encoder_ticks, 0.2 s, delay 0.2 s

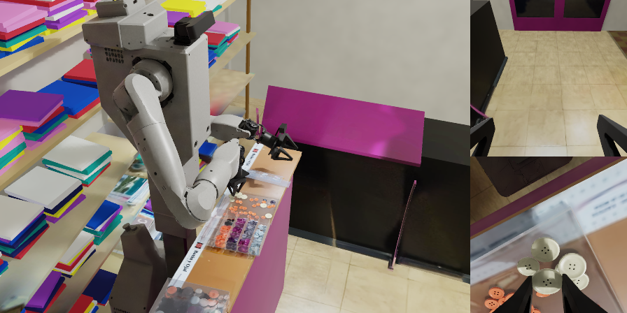R joints -47 -31 96 118 45 -29 84, 265 30 36, 1 -1 -100, 46 89 0, 26. L joints -30 3 2 -126 4 27 0, 451 240 143, 93 -1 -36, 0 -100 1, 89. Camera 808 -1447 1294, -28 77 -56, 94 34 0
1517,1690,3145,3391,2557,1718,3001,26,1706,2086,2068,613,2099,2356,2044,89

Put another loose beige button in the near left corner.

1530,1699,3157,3394,2575,1772,3000,15,1706,2086,2068,613,2099,2356,2044,89
